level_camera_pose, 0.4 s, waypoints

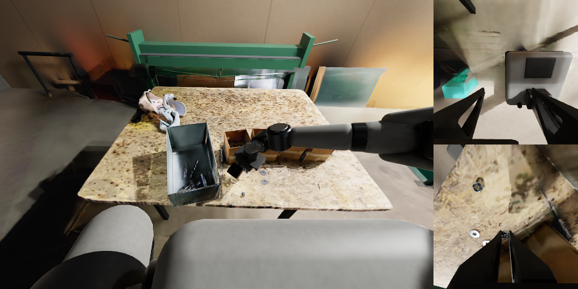R 124 519 363, 0 100 2, -74 -2 68, 13. L -174 905 103, 0 99 14, 100 0 1, 89. Base. Camera 564, 0 71 70, 100 0 0
R531630341500600502426498568013 L457726276500599514600500501089 B500500500

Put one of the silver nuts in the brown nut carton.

R531630340500600502426498568000 L456726276500599514600500501089
